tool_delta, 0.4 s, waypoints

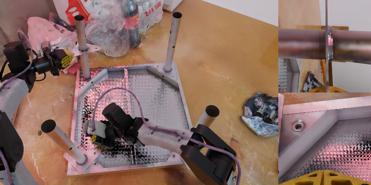R -181 743 260, -81 59 -5, -4 2 100, 0. L -273 566 538, 79 17 58, 13 -99 10, 2. Camera 831, 0 84 54, 100 0 0

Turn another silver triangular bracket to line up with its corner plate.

R487499509500500499500 L508434503499486504498
